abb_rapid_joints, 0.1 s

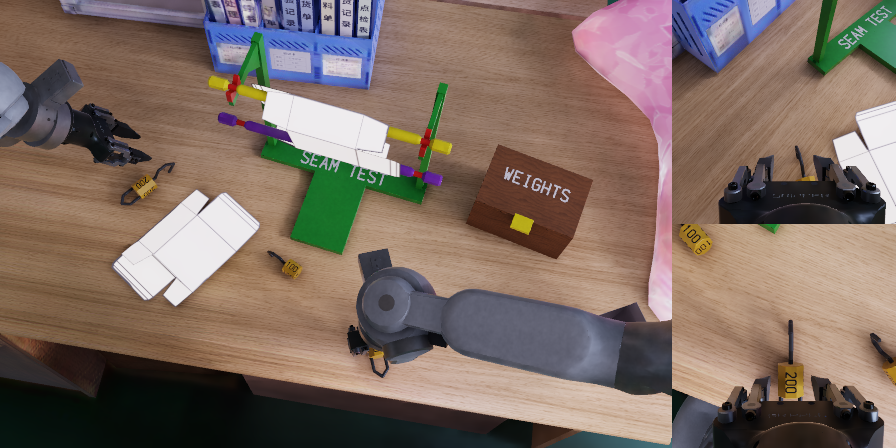R joints 18 67 -78 106 153 -28 67, 374 -7 21, 8 4 -100, 42 -91 0, 43. L joints -48 -33 124 -66 -77 12 46, 592 423 98, 34 -38 -86, -74 -67 0, 44. Camera 92 -6 1163, 38 8 -92, 21 -98 0
T_ROB_R: MoveAbsJ [17.7,67.3,-78.5,105.6,153.4,-27.7,67.0], vmax, fine, tool0;
T_ROB_R: g_MoveTo 43.4;
T_ROB_L: MoveAbsJ [-47.6,-32.6,123.5,-65.7,-77.3,11.9,46.0], vmax, fine, tool0;
T_ROB_L: g_MoveTo 43.8;

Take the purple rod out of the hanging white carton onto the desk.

T_ROB_R: g_MoveTo 44.2;
T_ROB_L: MoveAbsJ [-50.1,-22.3,115.5,-66.8,-67.9,3.9,49.8], vmax, fine, tool0;
T_ROB_L: g_MoveTo 44.1;
